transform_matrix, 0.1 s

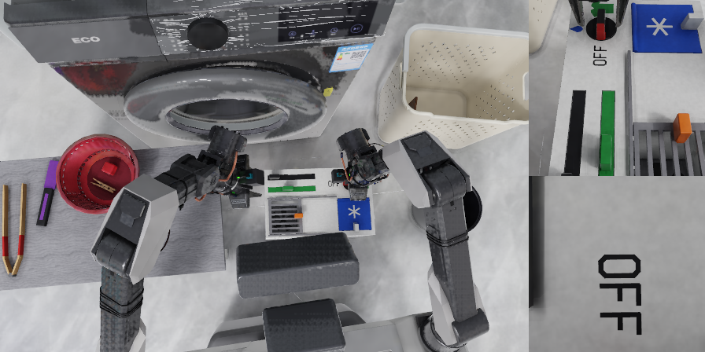R 337 -235 310, 1 0 -100, 99 -11 1, 37. L 340 24 449, -6 -50 -86, -99 11 0, 34. Camera 196 25 1400, 17 -2 -99, -14 -99 0
right matrix: 0.108 0.994 0.013 0.337 0.994 -0.108 0.005 -0.235 0.006 0.012 -1.000 0.310; gripper: 0.037
left matrix: -0.096 -0.994 -0.058 0.340 -0.857 0.112 -0.503 0.024 0.507 0.001 -0.862 0.449; gripper: 0.034

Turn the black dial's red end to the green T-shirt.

right matrix: 0.106 0.994 0.005 0.335 0.994 -0.106 0.002 -0.237 0.003 0.005 -1.000 0.302; gripper: 0.003
left matrix: -0.096 -0.994 -0.059 0.339 -0.857 0.112 -0.503 0.024 0.506 0.002 -0.862 0.449
